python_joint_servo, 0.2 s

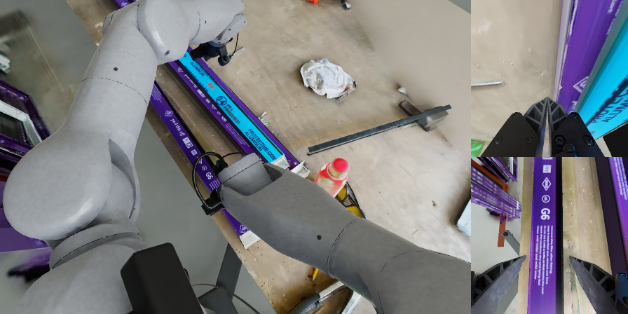R joints 7 -103 -28 -95 108 39 -11, 213 235 27, -2 34 -94, 100 7 0, 70. L joints 172 37 -111 -40 -23 -7 -52, 383 690 28, -6 43 -90, -99 -14 -1, 0. Camera 103 -13 735, 23 42 -88, 87 -49 0
right.servo_j([0.128, -1.791, -0.493, -1.655, 1.882, 0.682, -0.197])
right.gripper.move(0.070)
left.servo_j([3.008, 0.646, -1.938, -0.691, -0.401, -0.120, -0.900])
left.gripper.move(0.000)

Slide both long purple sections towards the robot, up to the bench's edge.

right.servo_j([0.122, -1.793, -0.498, -1.655, 1.880, 0.678, -0.201])
right.gripper.move(0.030)
left.servo_j([3.012, 0.657, -1.906, -0.688, -0.434, -0.126, -0.886])
